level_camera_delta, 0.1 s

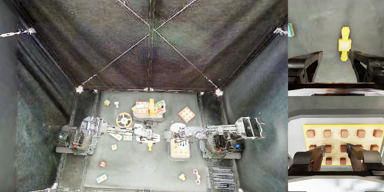R 237 1088 212, 1 100 -1, -4 0 -100, 45. L 19 1158 213, -3 100 0, 100 3 -4, 52. Camera 1228, 0 90 44, 100 0 0

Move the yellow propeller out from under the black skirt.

R500500500500500500455 L516506495500501496501
